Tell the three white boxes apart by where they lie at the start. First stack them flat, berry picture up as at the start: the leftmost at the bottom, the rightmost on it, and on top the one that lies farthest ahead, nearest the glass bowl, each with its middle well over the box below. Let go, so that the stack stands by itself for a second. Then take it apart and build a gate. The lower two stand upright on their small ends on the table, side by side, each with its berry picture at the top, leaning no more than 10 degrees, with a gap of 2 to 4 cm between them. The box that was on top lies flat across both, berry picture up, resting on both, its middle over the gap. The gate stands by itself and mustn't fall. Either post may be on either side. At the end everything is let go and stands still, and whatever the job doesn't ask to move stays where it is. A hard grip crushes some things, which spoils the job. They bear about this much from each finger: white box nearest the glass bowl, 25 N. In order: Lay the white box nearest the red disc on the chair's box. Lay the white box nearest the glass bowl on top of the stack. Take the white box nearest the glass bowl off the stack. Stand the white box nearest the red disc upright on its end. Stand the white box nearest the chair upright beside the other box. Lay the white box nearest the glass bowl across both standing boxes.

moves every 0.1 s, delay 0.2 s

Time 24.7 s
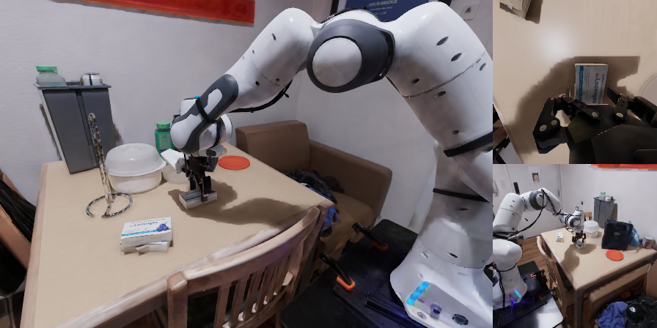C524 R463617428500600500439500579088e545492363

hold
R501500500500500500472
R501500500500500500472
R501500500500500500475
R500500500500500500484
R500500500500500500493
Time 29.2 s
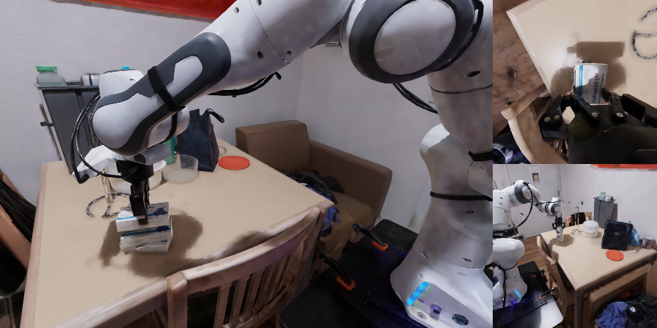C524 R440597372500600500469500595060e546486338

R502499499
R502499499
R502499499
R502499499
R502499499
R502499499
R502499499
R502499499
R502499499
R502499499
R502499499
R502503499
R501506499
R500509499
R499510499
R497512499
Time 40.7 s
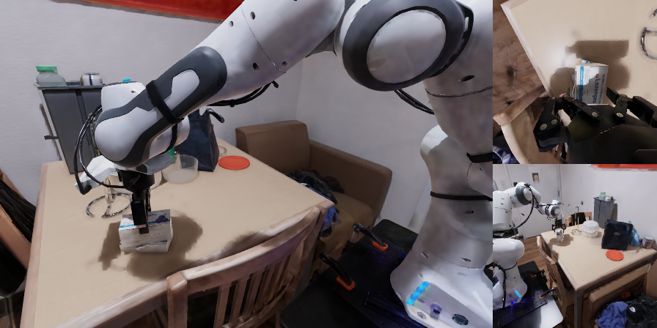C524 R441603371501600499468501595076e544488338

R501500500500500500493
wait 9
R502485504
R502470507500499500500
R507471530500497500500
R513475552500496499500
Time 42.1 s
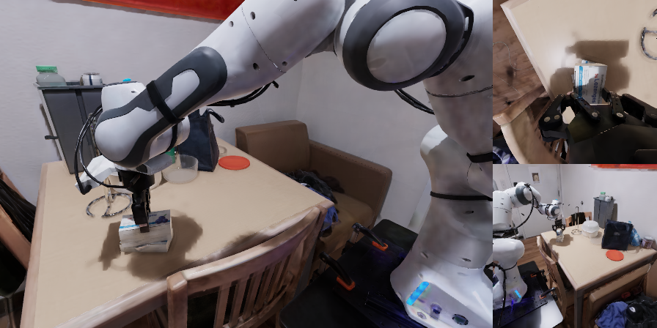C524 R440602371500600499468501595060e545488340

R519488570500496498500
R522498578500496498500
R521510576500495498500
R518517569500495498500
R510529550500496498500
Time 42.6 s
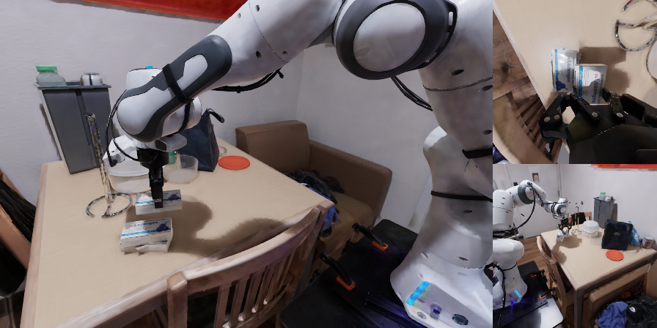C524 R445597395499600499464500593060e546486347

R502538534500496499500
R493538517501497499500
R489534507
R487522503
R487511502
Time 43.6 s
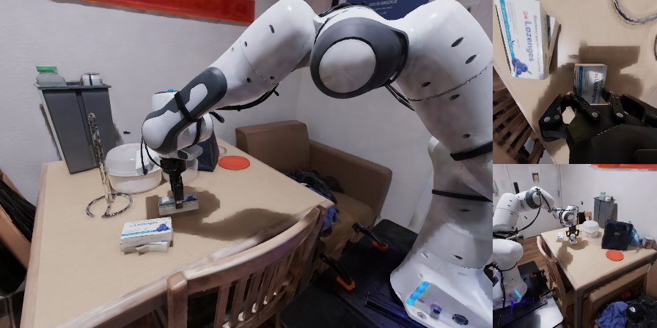C524 R450611409501600499460501592060e542493354

R496502502
R498502501
hold
hold
R502498499
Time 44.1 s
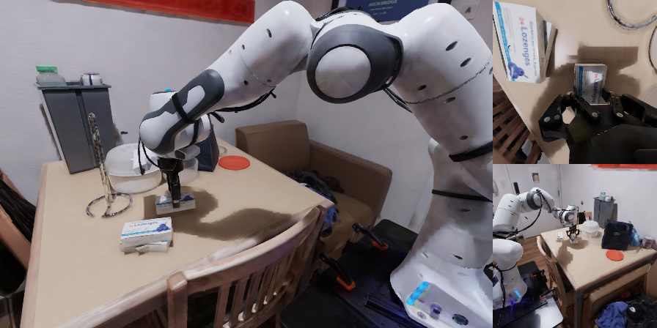C524 R447611410500600500459500591060e542495355

R502498499
R502498499
R502499500
R502499500
R502499500
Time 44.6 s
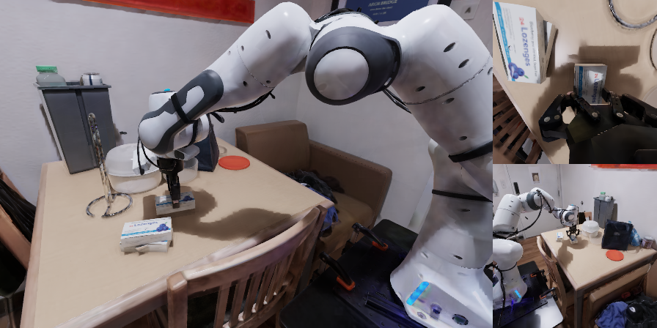C524 R448611410501600499460501591060e541495355

R501499499
R501499499
R501499499
R501499499
R501499499
R501499499
R501499499
R501499499
R501503499
R502506498
R502509498
R502511499
R500513499
R499514500
R498514501
R497513501
R496510502
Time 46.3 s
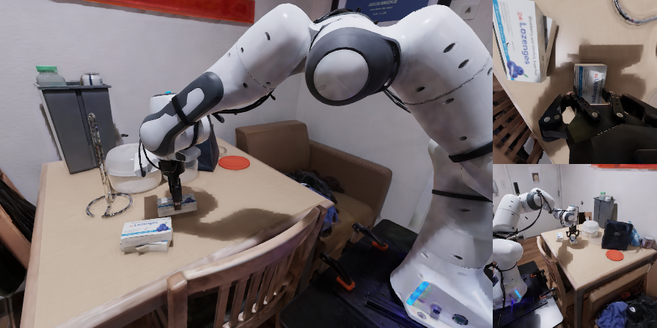C524 R449613409502600499460502592060e541496355

R495508502
R494507502
R494507502
R494507502
R495507502
R496505501
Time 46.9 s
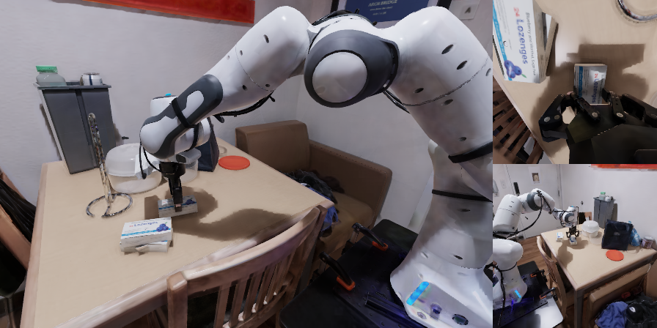C524 R449614409502600499460502592060e541496355

R497503501
R498501501
R499499501
hold
hold
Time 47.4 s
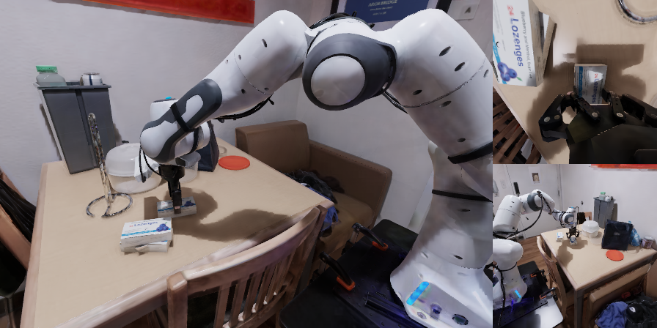C524 R448616409501600500460501592060e540497355

hold
R499499500500500501528
R499499500500500501528
R500499500500500500526
R501500500500500500517
R501500499500500500508
hold
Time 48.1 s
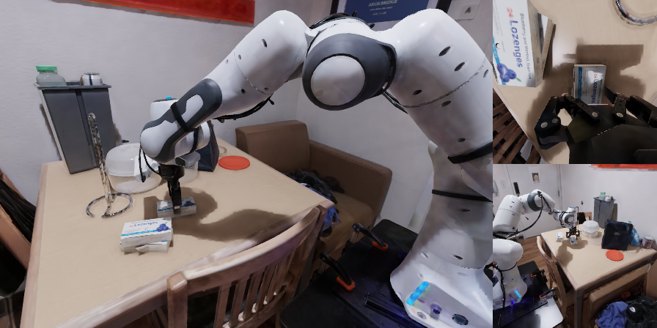C524 R448616409500600500460500592088e540497355

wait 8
R501485499498501503500
R501471498497501506500
R501457482494502512500
R502447466492503518500
R505452444490503522500
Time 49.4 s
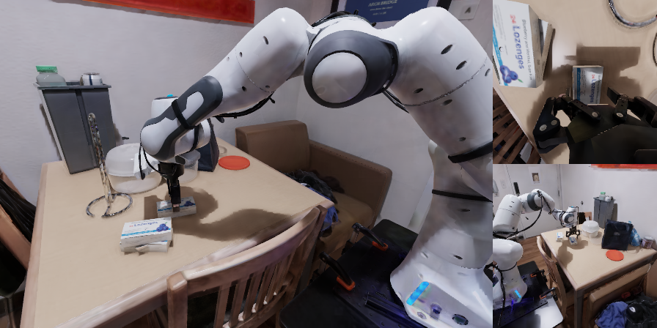C524 R446612410495600499462499592088e543493354

R509461429489503523500
R513471425490503521500
R515478429492503519500
R516482442494502516500
R515484453495502514500
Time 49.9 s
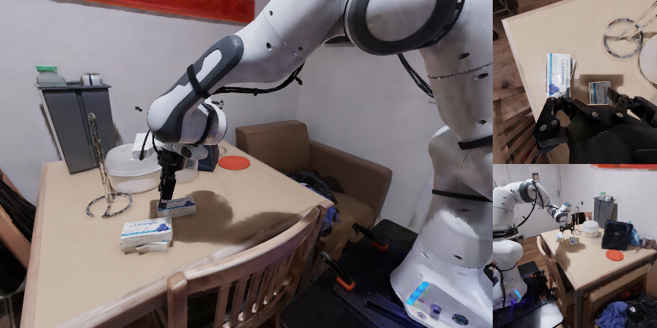C524 R443599387466593488467500594088e553478351

R513487469497501510500
R510489480498501507500
R508492491499500504500
R506494497
R505496500
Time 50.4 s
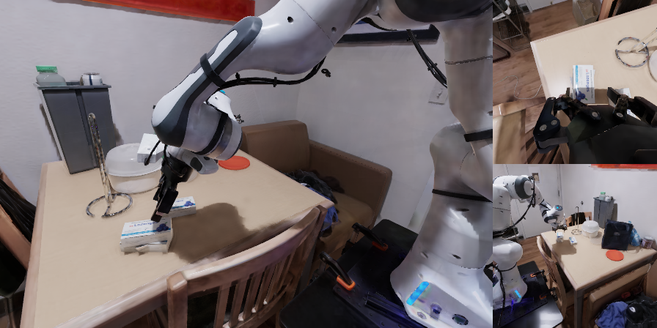C524 R445595373453587485470500595088e560471349

R503497501
R503497501
R502497500
R501498500
hold
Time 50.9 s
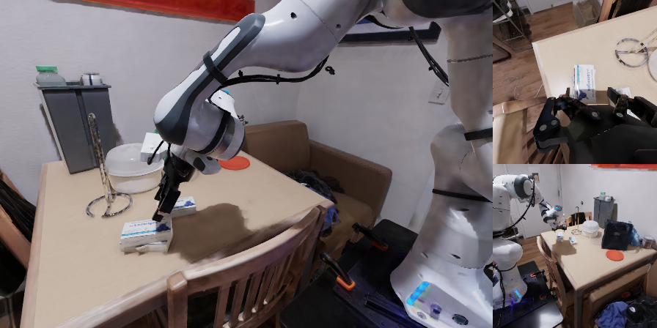C524 R446595374453587485469500595088e561470349

hold
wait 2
R497511498
R495522497
R494522498
R492528500501499500500
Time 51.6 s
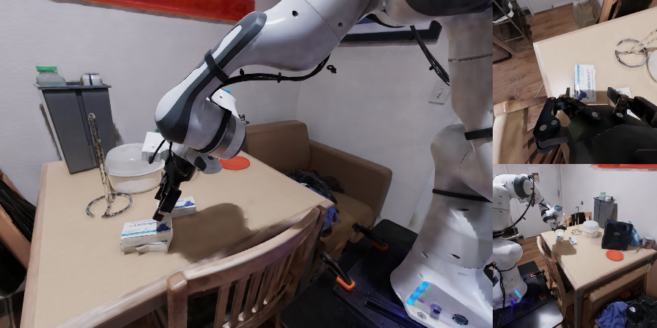C524 R446595373452586484469501595088e561471350

R489529502
R486528503
R484526504
R484520504
R484517504
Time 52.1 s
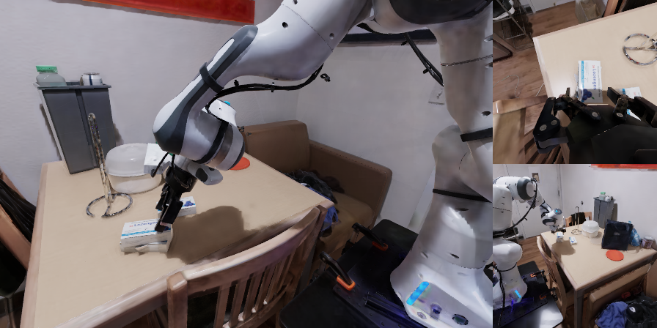C524 R447602371453587483467501595088e558473351

R485515504
R485515504
R486516504
R486517504
R487517504
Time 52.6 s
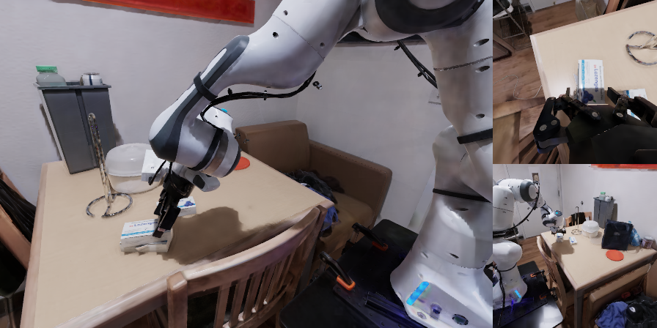C524 R445606371453587483467501595088e555476351

R487514504
R488511504
R489509504
R489508504
R490507505
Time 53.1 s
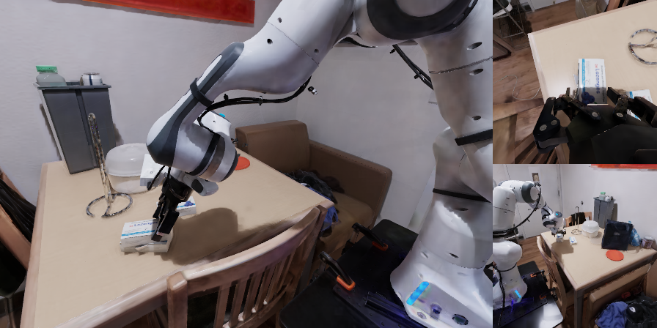C524 R444608371453587483467501595088e553478352

R491507504
R494506503
R496504502
hold
hold
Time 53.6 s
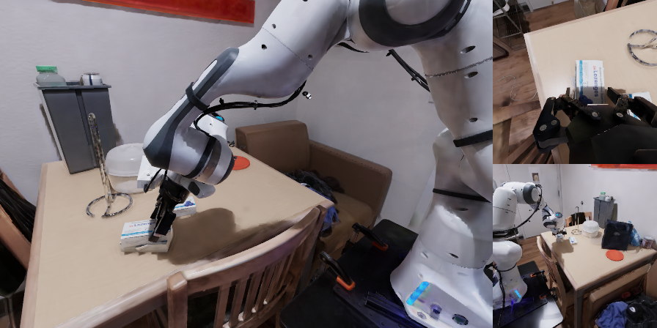C524 R442610372453587484468500595088e552480352

R501497499
R502497499
R502498499
R503498499
R503498499
R503498499
R503498499
R503498499
R503498499
R503498499
R503498499
R503499499
R502499499
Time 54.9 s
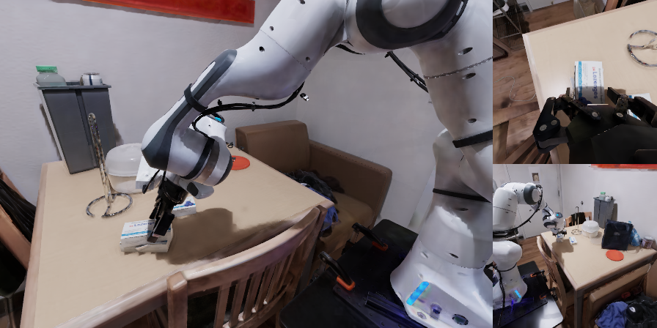C524 R441610372452586484468500595088e551480352

hold
hold
hold
hold
R499501500500499500461
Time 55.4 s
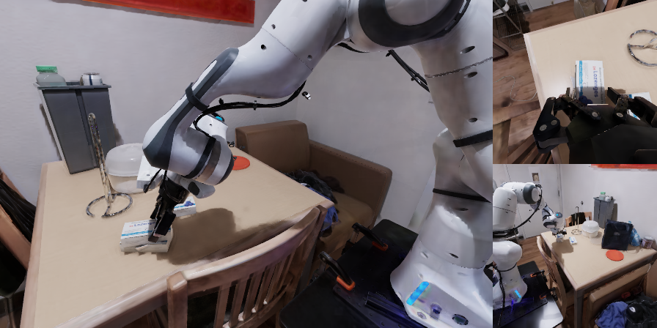C524 R442610372453587484468500595088e552480352

R499501500500499500461
R499501500500499500464
R499501500499500500473
R499501500499500499482
R499501500499500499490
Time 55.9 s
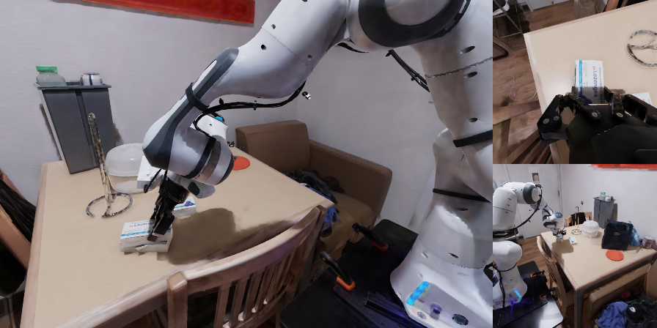C524 R442610372452587484468500595059e552480352

R499501500499500499489
R499501500499500499489
hold
hold
hold
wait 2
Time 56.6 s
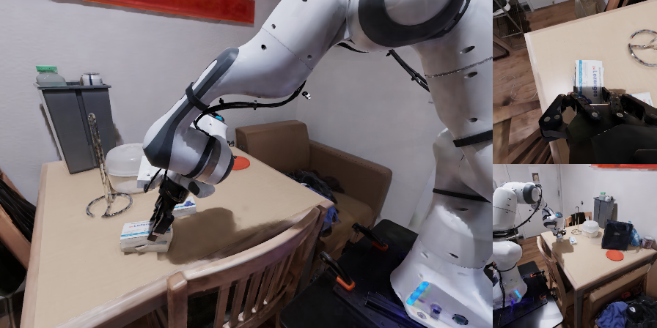C524 R442610372453587483467501594059e552480352

hold
R500486501503498495490
R500471501505497490490
R508458505507495482490
R515449507509494477490
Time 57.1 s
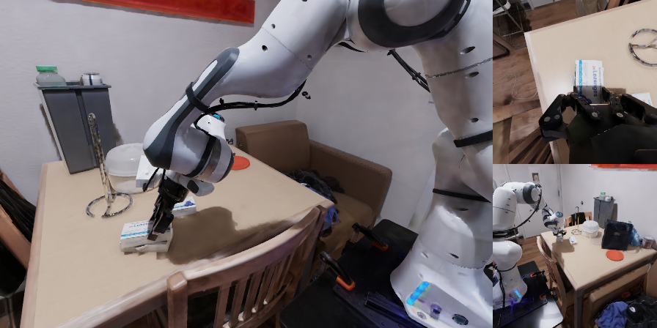C524 R442609372456588483466501594059e552479351

R526455514511493474490
R534466521512493473490
R539481527513493473490
R541492530513492473490
R540497530514491473490
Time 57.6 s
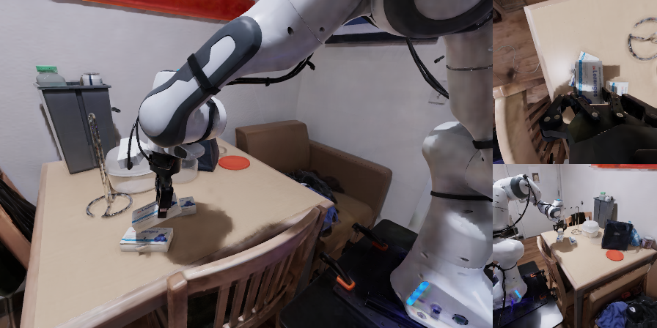C524 R452594379491599495457501590059e556475342

R537500530515491473490
R535502530516490473490
R533503529516490473490
R533503529517489474490
R532502530517489474490
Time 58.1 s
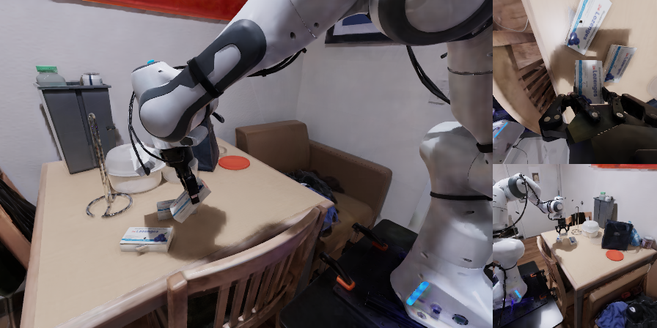C524 R471592392527595515448501586059e554477340

R533502530518489474490
R533501529518489474490
R532503528518489475490
R532505527518489476490
R526512522516490478490
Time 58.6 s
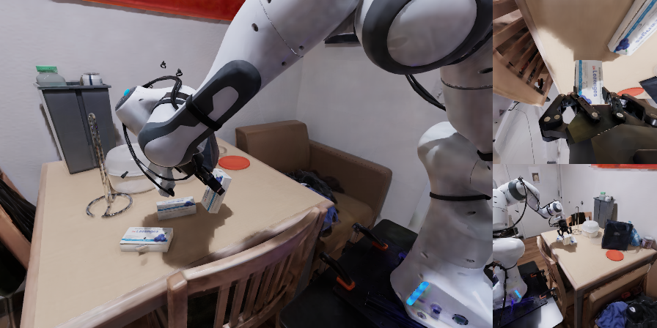C524 R487590405553574541439499579059e548484334

R523519518514491481490
R514525510509493486490
R507528504506495490490
R501521499502496494490
R497514498500497496490
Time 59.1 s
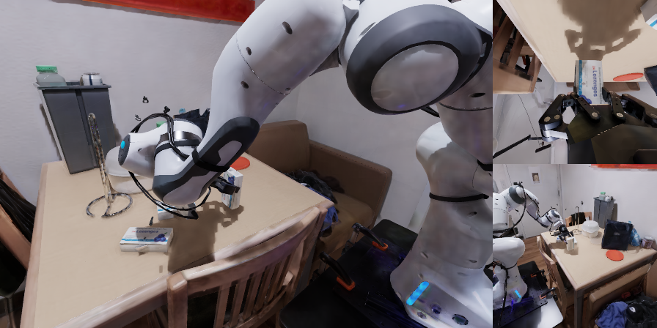C524 R496595412563552558433498574059e543492329

R494508497498497498490
R494505497497498499490
R494504496497498499490
R495505496497498499490
R496505496497498499490
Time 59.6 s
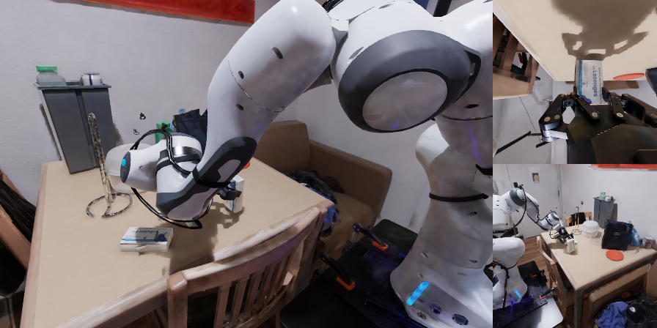C524 R496597413563549560432498574059e541495328

R498506496497499499490
R498505497497499499490
R499505498
R499504499
R500503499
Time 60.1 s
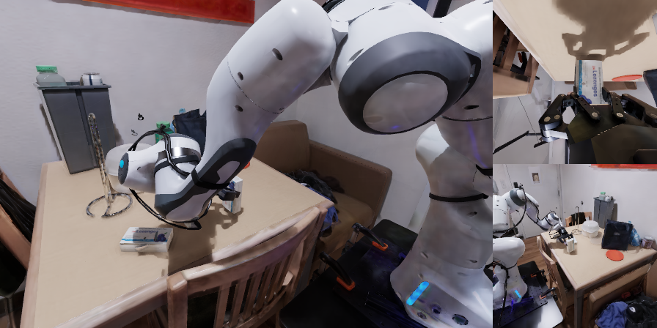C524 R495598412563549560431500572059e541496328

hold
hold
hold
hold
hold
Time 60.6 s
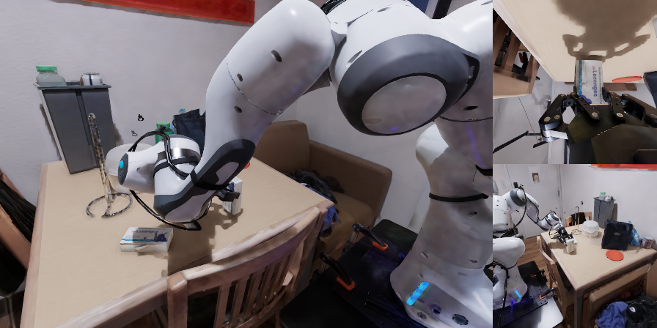C524 R495598412563549560431501573059e541496328

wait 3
R500503500
R500505500
R500506500
R500508501
R500509501
R500509502
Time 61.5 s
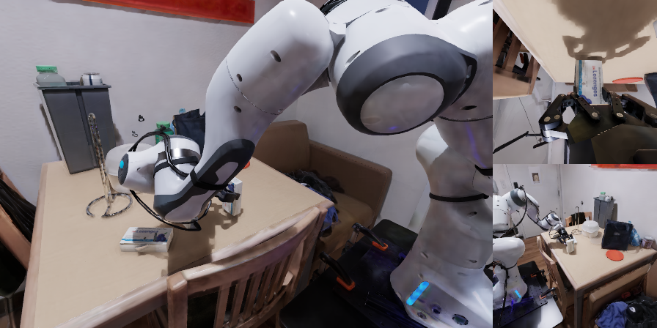C524 R495599411563550559431501573059e541496328

R500509502
R499509502
R499509502
R499508502
R499508502
